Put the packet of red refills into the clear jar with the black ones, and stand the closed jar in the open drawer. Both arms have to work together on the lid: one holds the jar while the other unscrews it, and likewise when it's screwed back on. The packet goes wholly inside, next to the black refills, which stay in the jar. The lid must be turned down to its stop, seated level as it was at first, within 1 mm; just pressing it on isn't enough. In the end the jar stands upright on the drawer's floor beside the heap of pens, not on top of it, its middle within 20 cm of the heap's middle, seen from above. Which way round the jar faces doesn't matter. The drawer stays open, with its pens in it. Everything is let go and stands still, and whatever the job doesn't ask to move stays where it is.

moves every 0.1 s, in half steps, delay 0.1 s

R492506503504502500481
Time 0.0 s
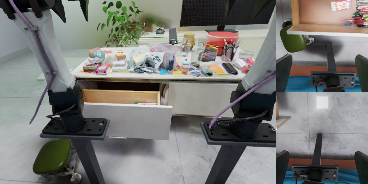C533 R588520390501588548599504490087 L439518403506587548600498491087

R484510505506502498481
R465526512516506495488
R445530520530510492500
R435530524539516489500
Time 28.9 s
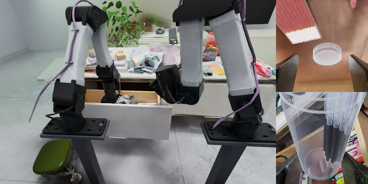C533 R520591394503520598569571483051 L453637402499600497478497402069

L558472504500494500500
L547472509502494500500
L541474507502494500500
L534476504500494500500
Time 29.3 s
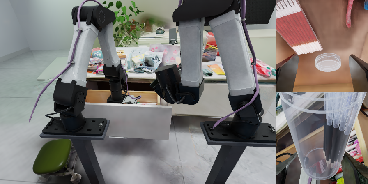C533 R520591394503520598569571483051 L459636401499600497477497403069

L534476506
L533476510
L532478506
L530478504500496500500
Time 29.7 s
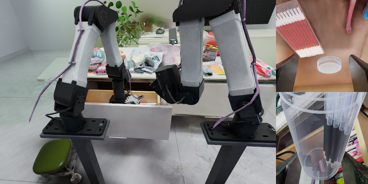C533 R520591394503520598569571483051 L462636402499600497477497403069

L530478502
L524480502
L518480505
L514480505
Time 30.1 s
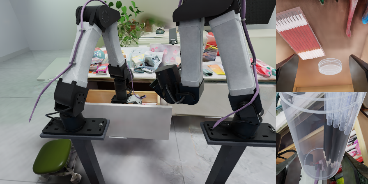C533 R520592394503520598569570483051 L464635401499600497477497403069

L514480505
L514480505
L514482505
L512482505
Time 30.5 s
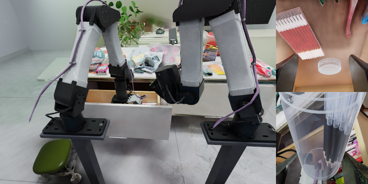C533 R520592394503520598569570483051 L465635401499600497478496403069

L508486503
L504486506
L504490508
L504494506
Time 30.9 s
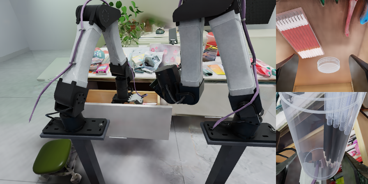C533 R520592394504520598569570483051 L466633401499600496479496402069

hold
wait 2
L499508508502508502500
L497516516504514506500
L496524524505524512500
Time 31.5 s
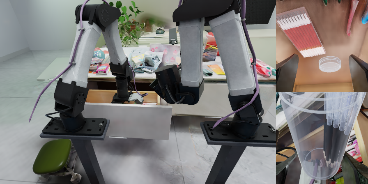C533 R520592394504520598569570483051 L466633402499600497479497402069

L492534529507532516500
L488544527505538520508
L481552519506542524508
L483548523505540522513
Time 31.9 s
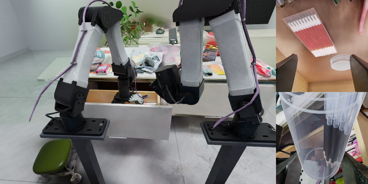C533 R520592394504520598569570483051 L466635406493600500466497406077

L488542527507536520508
L489542523507528514505
L491544515507522512500
L490546507504516508500
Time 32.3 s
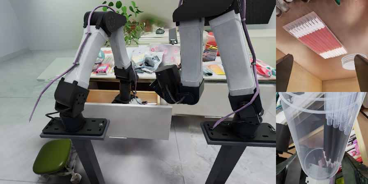C533 R520592394504520598569570483051 L465639409487599504455497411084

L492544504502512506500
L492540504502508506500
L492538504502506504500
L492538503502506504500
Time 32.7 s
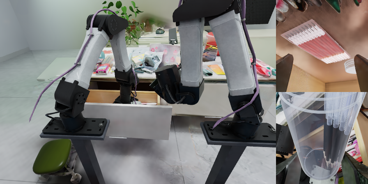C533 R520592394504520598569570483051 L465641409486599505453497412084

L492540501502506504500
L492538501502506504500
L492536501502506504500
L492530501502506504492
